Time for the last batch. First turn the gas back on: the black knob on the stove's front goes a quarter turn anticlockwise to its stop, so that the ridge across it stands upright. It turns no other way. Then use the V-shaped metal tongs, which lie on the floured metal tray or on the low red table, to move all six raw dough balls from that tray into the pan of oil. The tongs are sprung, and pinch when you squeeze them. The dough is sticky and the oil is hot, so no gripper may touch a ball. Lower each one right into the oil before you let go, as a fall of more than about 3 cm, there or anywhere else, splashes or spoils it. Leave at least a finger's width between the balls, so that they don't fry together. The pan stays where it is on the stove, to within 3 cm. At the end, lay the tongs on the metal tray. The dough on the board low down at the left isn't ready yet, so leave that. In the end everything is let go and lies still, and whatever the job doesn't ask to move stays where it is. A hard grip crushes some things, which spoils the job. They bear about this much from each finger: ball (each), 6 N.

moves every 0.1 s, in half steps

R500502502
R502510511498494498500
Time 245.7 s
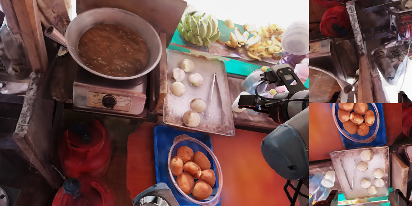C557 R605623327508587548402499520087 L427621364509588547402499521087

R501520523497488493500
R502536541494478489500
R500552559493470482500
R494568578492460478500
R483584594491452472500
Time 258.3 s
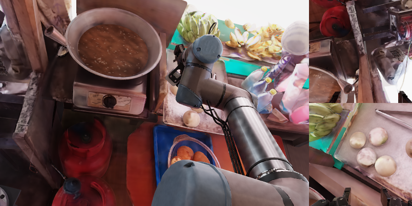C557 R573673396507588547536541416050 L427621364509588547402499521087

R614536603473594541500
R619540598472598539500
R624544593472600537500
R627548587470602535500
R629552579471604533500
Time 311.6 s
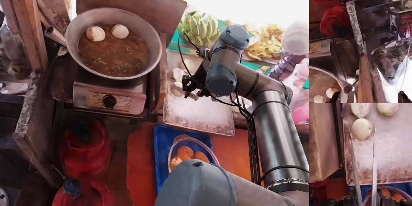C557 R584678365500600498599500486034 L427621364509588547402499521087

R502540498
R502534498
R502530498
R502520500
R502514500
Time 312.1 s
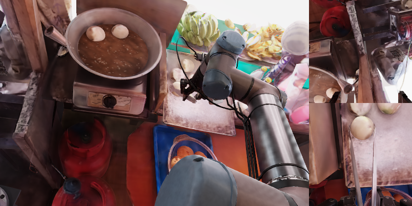C557 R584682365500600498599500486034 L427621364509588547402499521087

R502508500500500500493
R500504498500500500493
R500502498500500500493
hold
hold
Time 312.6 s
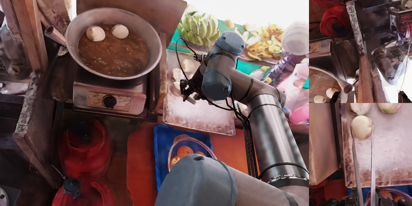C557 R584683365500600498599500486029 L427621364509588547402499521087

hold
R502478500
R502454500
R502410500
R502372502
R500344502
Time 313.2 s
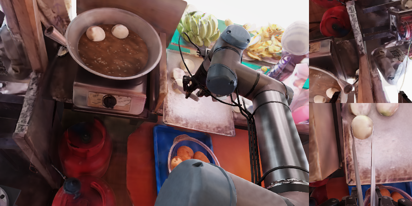C557 R585675365500600498599500486029 L427621364509588547402499521087

R500326500
R492322500
R482322500500498500500
R448340506502492500500
R414358509502486500500
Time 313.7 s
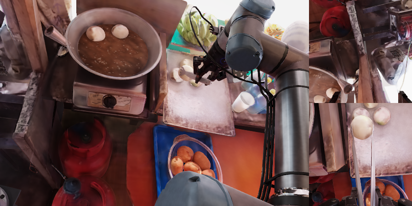C557 R582649365500600498599500487029 L427621364509588547402499521087

R385374513502480500500
R364386515504476501500
R372404515504478501500
R385422513502480500500
R418446510502486500500
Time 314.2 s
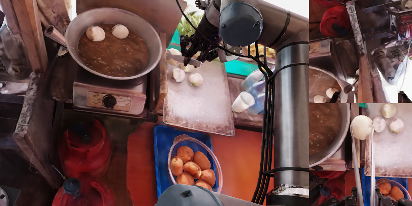C557 R565633367500600500600500497029 L427621364509588547402499521087

R446466505500492500500
R469480504
R483490503
R491494502
R496496501
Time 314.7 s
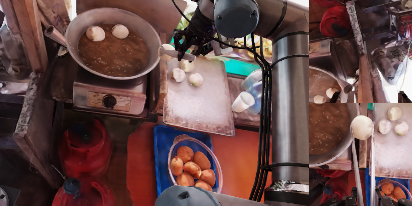C557 R560630368500600500600500500029 L427621364509588547402499521087

hold
hold
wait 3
R478506508502496500500
R415520528502484500500
R325540548502468500500
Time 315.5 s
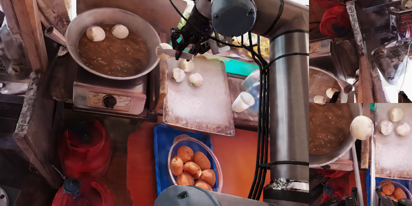C557 R556631369500600500600500502029 L427621364509588547402499521087

R231562558502452500500
R264552548502458500500
R222564533502452500500
R292548517502466500500
R277552504502464500500
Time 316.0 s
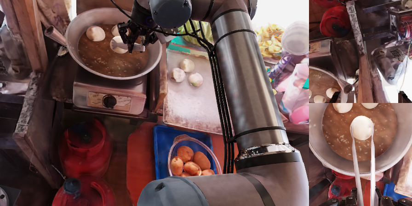C557 R520639376500600500597500524029 L427621364509588547402499521087

R307546494502470500500
R356534493502478500500
R405522493502484500500
R448512496500492500500
R474506499
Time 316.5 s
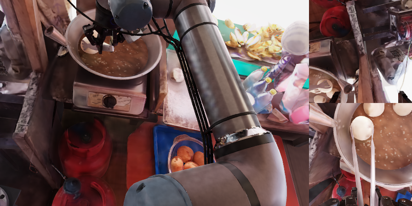C557 R501644375499600501594500535029 L427621364509588547402499521087

R488502500
R494502501
hold
hold
hold
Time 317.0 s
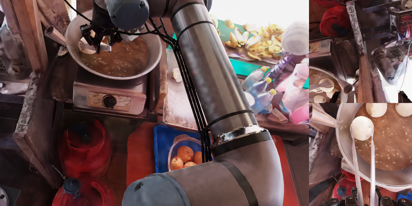C557 R499644375499600501594500535029 L427621364509588547402499521087

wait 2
R502504500
R504508501
R504516501502500498500
R504524503
R504528503
R502530500
R502534500
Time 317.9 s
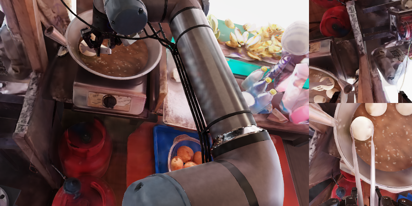C557 R499648375500600501594500535029 L427621364509588547402499521087

R500534500
R500534500
R500534500
R500530498
R500526498
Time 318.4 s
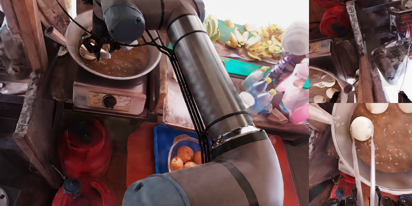C557 R499653375500600501594499535029 L427621364509588547402499521087

R500518498
R500510500
R500504500502500500504
hold
hold
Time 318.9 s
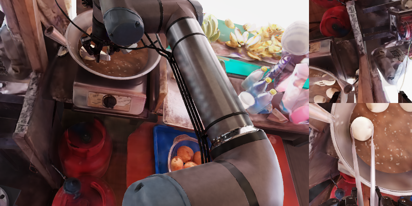C557 R499655375500600502594499535031 L427621364509588547402499521087

hold
hold
hold
R500476500
R500454500
R504410499
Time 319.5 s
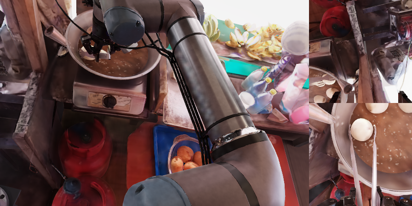C557 R499653375500600502594499535034 L427621364509588547402499521087

R506372499
R538360502498504500500
R571360504498510500500
R609370508498514500500
R633380509498518500500
